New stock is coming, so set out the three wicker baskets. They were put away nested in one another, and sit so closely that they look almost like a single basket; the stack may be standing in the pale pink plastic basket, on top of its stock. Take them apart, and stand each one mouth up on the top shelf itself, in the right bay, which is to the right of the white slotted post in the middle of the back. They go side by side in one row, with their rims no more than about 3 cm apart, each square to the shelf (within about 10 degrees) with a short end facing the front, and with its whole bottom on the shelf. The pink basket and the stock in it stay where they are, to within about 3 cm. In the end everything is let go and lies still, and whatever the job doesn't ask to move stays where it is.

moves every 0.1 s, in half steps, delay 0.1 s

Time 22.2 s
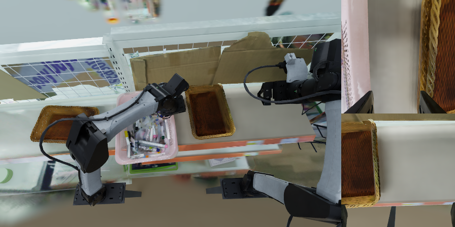C564 R585620328497588548600500506098 L505670340527592528594468514045

L443434475501478486500
L431434470501476488500
L449436477501480486500
L449440477503480486500
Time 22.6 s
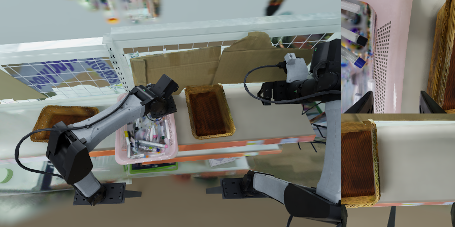C564 R585620328497588548600500506098 L495664337523592533592469523045

L441452473501478488500
L428454468501474490500
L447452475501478488500
R484508505500500498460 L447456477503478488500
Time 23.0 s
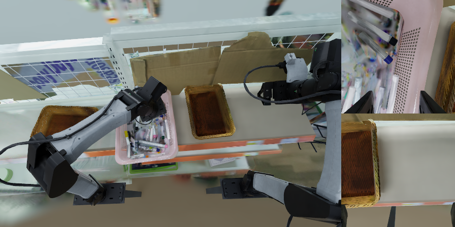C564 R585620328497588548600500506098 L483661333518591537590469532045

R470516508500500494460 L439464475503476488500
R457522512500500494468 L423470470503472490500
R470514506502504494487 L445466477503476488500
R464516508502506492494 L445468477503476488500
